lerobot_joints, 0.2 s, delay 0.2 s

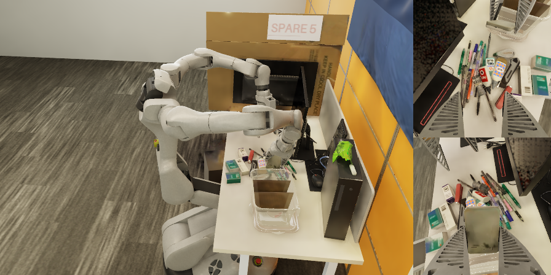R joints 33 -40 -133 -97 92 -38 30, 251 -57 134, 1 46 -89, 89 -41 -20, 70. L joints -4 58 89 -103 -31 49 -65, 284 156 154, 6 -34 -94, -99 -16 0, 89. Base. Camera -362 -1379 1245, 17 81 -56, 98 -20 0
{"right_j1.pos": 32.9, "right_j2.pos": -40.3, "right_j3.pos": -132.7, "right_j4.pos": -97.4, "right_j5.pos": 91.8, "right_j6.pos": -38.0, "right_j7.pos": 29.8, "right_grip.pos": 58, "left_j1.pos": -4.0, "left_j2.pos": 58.0, "left_j3.pos": 88.6, "left_j4.pos": -102.8, "left_j5.pos": -30.8, "left_j6.pos": 49.4, "left_j7.pos": -64.7, "left_grip.pos": 74, "forward.pos": 0.0, "left.pos": 0.0, "turn_left.pos": 0.0}

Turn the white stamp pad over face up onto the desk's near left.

{"right_j1.pos": 31.8, "right_j2.pos": -55.9, "right_j3.pos": -133.6, "right_j4.pos": -105.1, "right_j5.pos": 81.1, "right_j6.pos": -23.2, "right_j7.pos": 33.2, "right_grip.pos": 50, "left_j1.pos": -3.4, "left_j2.pos": 58.9, "left_j3.pos": 87.4, "left_j4.pos": -102.7, "left_j5.pos": -33.9, "left_j6.pos": 44.9, "left_j7.pos": -63.8, "left_grip.pos": 75, "forward.pos": 0.0, "left.pos": 0.0, "turn_left.pos": 0.0}
